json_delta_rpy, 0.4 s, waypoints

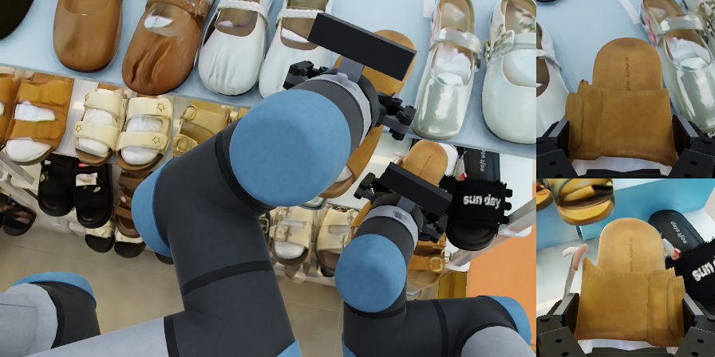R 432 -139 518, 67 -26 -70, -36 -93 1, 68. L 447 -20 769, 66 -21 -72, -29 -96 2, 69. Camera 114 24 1300, 35 7 -93, 20 -98 0

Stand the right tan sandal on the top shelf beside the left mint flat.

{"right": {"position": {"x": 1.9, "y": -0.4, "z": 1.9}, "rotation": {"roll": 0.0, "pitch": -0.4, "yaw": -0.2}, "grip": 0.34}, "left": {"position": {"x": 75.5, "y": -19.7, "z": -4.4}, "rotation": {"roll": 0.3, "pitch": -1.9, "yaw": 14.6}, "grip": 0.35}}
